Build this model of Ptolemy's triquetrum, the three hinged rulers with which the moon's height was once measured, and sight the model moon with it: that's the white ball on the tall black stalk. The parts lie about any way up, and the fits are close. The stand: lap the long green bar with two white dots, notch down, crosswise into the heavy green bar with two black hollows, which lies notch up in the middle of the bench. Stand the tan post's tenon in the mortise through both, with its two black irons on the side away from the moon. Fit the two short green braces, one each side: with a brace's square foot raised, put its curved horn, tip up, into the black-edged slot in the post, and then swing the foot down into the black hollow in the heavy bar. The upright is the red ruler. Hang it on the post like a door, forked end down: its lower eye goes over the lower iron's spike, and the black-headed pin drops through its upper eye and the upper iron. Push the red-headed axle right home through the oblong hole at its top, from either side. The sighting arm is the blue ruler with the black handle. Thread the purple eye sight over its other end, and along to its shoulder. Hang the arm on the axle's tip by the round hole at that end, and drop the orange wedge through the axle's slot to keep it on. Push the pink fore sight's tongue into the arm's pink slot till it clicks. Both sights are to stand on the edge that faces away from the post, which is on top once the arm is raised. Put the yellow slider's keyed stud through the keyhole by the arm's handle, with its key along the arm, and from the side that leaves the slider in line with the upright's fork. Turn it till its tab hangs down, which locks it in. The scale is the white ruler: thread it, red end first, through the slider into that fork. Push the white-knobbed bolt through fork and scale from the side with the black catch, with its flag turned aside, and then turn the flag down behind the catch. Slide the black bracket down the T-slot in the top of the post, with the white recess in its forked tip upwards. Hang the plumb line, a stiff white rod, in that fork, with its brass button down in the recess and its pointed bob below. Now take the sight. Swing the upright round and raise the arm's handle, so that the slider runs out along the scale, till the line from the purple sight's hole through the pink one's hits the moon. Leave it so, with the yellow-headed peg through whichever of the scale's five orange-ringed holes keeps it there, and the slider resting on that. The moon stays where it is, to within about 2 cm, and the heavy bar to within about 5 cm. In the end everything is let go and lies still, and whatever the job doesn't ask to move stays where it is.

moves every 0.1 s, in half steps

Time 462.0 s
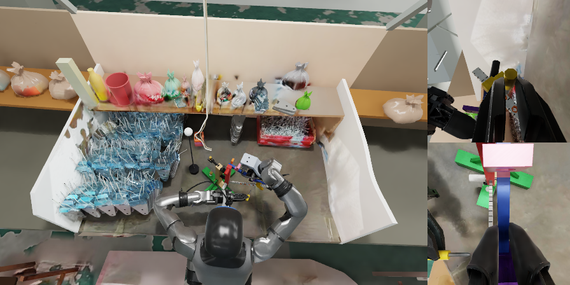C557 R537725355458588523544498590010e574695311 L540734333599513504487599506010e451727324

R502498504 L501490503
R502498504 L501490503
R503498502 L501490503
R503498502 L502490501
L502494501
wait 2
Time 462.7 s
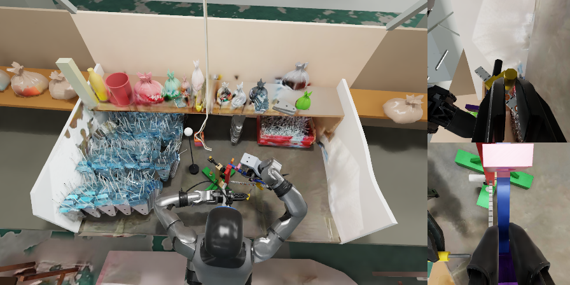C557 R537725355458588523544498590010e574695311 L540733334599512505488599506010e451727324

hold
hold
hold
hold
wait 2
L504500505498500499490
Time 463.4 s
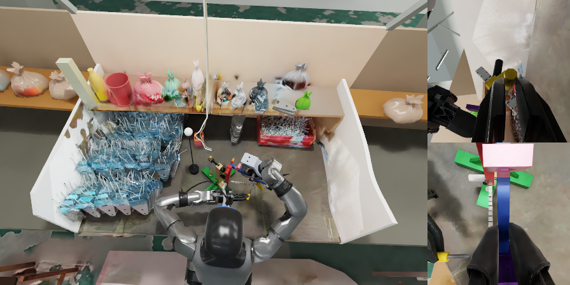C557 R537725355458588523545498589010e574695311 L540733334599512504488599506010e451727324

L508500510496500499490
L509500518
L511502524
L508504520
L506504516
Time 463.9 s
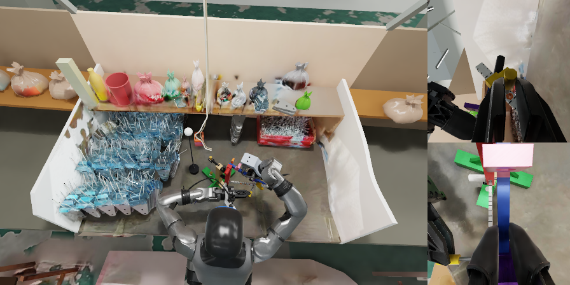C557 R537725355458588523545498589010e574695311 L543732337599511504489599504010e454727326

L501504510
L501504506
L499504504
L499504504
hold
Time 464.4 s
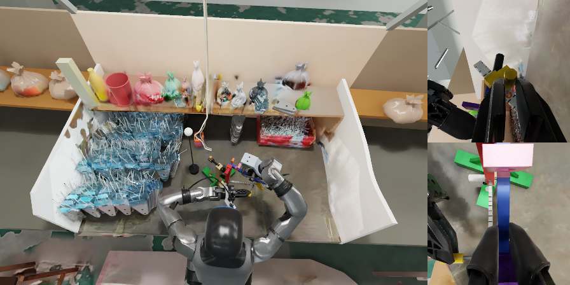C557 R537725355458588523545498589010e574695311 L543733338599511504489599504010e454727326

hold
hold
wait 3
L501500503
L502500504
L504500505
